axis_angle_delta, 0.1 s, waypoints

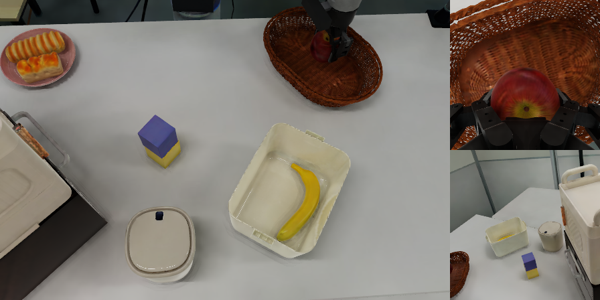R 390 376 90, 0 1 -100, -92 -38 0, 72. Camera 1063 111 862, -43 1 -90, -2 100 2

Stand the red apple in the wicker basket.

position: 0.0 -0.1 -1.3; rotation: 0.12 0.91 -0.40 0.2; gripper: 3.2
